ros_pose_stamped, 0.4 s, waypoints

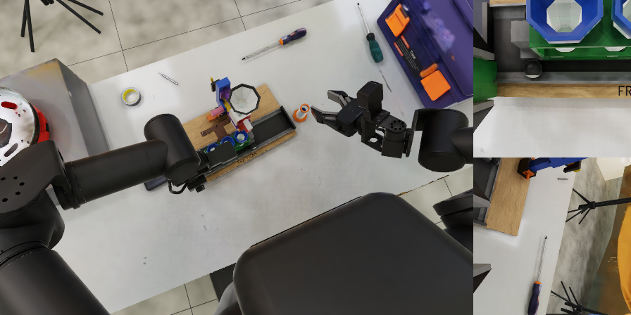R 342 -275 192, 79 31 -53, 37 -93 0, 59. L 288 134 67, -1 6 -100, -99 -13 0, 42. Camera 158 49 893, 18 -7 -98, -36 -93 0
right_pose: {position: {x: 0.3417, y: -0.2753, z: 0.1918}, orientation: {x: -0.859, y: -0.163, z: -0.477, w: 0.091}}
right_gripper: {position: 0.0592}
left_pose: {position: {x: 0.2879, y: 0.1339, z: 0.0674}, orientation: {x: -0.753, y: 0.658, z: 0.025, w: 0.021}}
left_gripper: {position: 0.0418}

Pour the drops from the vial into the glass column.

right_pose: {position: {x: 0.3419, y: -0.2752, z: 0.1921}, orientation: {x: -0.859, y: -0.163, z: -0.477, w: 0.091}}
right_gripper: {position: 0.0596}
left_pose: {position: {x: 0.2896, y: 0.1520, z: 0.0693}, orientation: {x: -0.753, y: 0.657, z: 0.021, w: 0.026}}
left_gripper: {position: 0.0000}
